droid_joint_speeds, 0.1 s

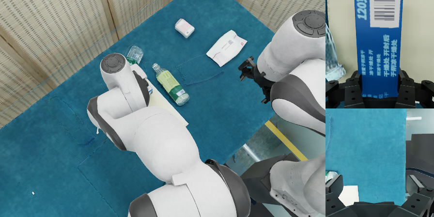R joints -1 -41 0 -154 0 113 45, 326 -254 304, -1 0 -100, -100 2 1, 85. L joints -34 36 17 -103 -14 137 35, 620 41 70, 0 0 -100, -100 1 0, 41. Camera 277 148 1040, 23 -19 -95, -64 -77 0

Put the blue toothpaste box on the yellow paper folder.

[0.00, 0.00, 0.00, 0.00, 0.00, 0.00, 0.00, 0.00, 0.01, 0.28, -0.06, 0.19, -0.09, 0.10, -0.01, 0.99]
